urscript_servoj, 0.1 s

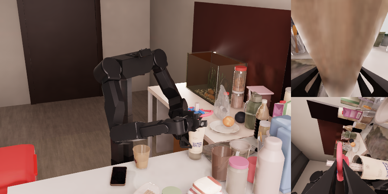R joints -38 15 20 -80 -112 -11 70, 624 -34 283, 6 100 1, 19 0 -98, 13. L joints 19 -18 -62 88 31 37 9, 580 20 81, 94 -33 -1, -33 -94 -1, 76. Torso joints 35. Base. Camera 1376 -1250 896, -64 69 -34, 73 68 0
servoj([-0.6705, 0.2635, 0.3541, -1.3920, -1.9620, -0.1979, 1.2207]) # right
rq_move(221) # right
servoj([0.3391, -0.3160, -1.0880, 1.5441, 0.5416, 0.6516, 0.1487]) # left
rq_move(62) # left
set_torso([0.035])
set_base([0.000, 0.000, 0.0000])

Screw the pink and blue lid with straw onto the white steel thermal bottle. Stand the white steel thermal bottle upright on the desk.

servoj([-0.6688, 0.2621, 0.3535, -1.3927, -1.9641, -0.1963, 1.2151]) # right
rq_move(255) # right
servoj([0.3386, -0.3147, -1.0880, 1.5441, 0.5414, 0.6521, 0.1485]) # left
rq_move(71) # left
set_base([0.000, 0.000, -0.0004])
